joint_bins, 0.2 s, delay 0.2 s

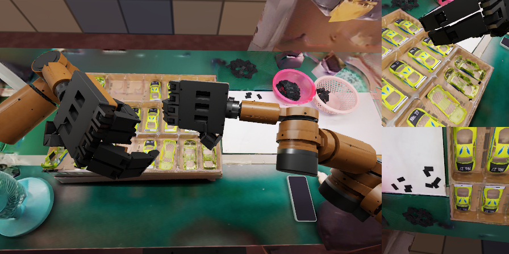R joints 150 -92 40 78 36 -30 148, 465 29 252, 46 -11 -88, -64 -73 -24, 63, tips -95 -72 151, -114 -138 155, -89 -155 152, -37 -90 43, -19 -109 35. L joints -143 -57 -48 65 -159 -99 -58, 305 167 357, 1 -49 -87, -26 -84 47, 67, tips -95 70 152, -115 140 154, -91 159 152, -37 90 43, -19 109 34. Camera 180 44 776, 41 -4 -91, -3 -100 3

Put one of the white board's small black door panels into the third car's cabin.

127 113 153 133 115 107 121 106 128 128 128 128 128 128 128 128 128 128 128 128 128 128 128 128 128 128 128 128 128 128 112 128 128 128 128 128 128 128 128 128 128 128 128 128 128 128
